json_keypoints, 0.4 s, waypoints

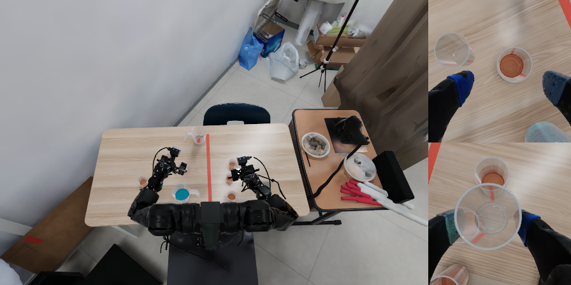R 325 -161 123, 62 17 -76, 26 -96 0, 49. L 366 166 124, 53 -23 -82, -41 -91 0, 70. Camera -171 5 1276, 50 -3 -87, -3 -100 2
{"right": {"points": [250.3, -181.7, 214.3, 315.9, -128.1, 122.6, 334.1, -194.6, 122.7]}, "left": {"points": [302.2, 194.0, 221.5, 347.6, 125.1, 123.6, 384.0, 207.1, 123.8]}}

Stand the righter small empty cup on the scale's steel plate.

{"right": {"points": [192.4, -284.7, 181.0, 261.8, -236.3, 89.6, 275.4, -301.7, 89.7]}, "left": {"points": [302.3, 193.9, 221.7, 347.6, 124.9, 123.7, 384.0, 207.1, 123.9]}}
